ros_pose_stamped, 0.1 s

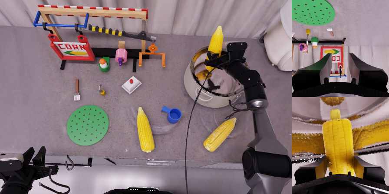R 622 -288 146, 85 24 -48, -20 97 13, 50. L 207 323 174, 82 9 -57, -10 100 1, 28. Camera 139 0 772, 40 -1 -91, 3 -100 2
right_pose: {position: {x: 0.6219, y: -0.2884, z: 0.1464}, orientation: {x: -0.055, y: 0.857, z: 0.106, w: 0.500}}
right_gripper: {position: 0.0502}
left_pose: {position: {x: 0.2075, y: 0.3235, z: 0.1737}, orientation: {x: -0.040, y: 0.886, z: 0.029, w: 0.462}}
left_gripper: {position: 0.0283}

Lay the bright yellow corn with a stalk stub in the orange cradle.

right_pose: {position: {x: 0.6238, y: -0.2855, z: 0.2020}, orientation: {x: -0.081, y: 0.840, z: 0.079, w: 0.531}}
right_gripper: {position: 0.0078}
left_pose: {position: {x: 0.2075, y: 0.3234, z: 0.1736}, orientation: {x: -0.041, y: 0.886, z: 0.029, w: 0.461}}
left_gripper: {position: 0.0290}
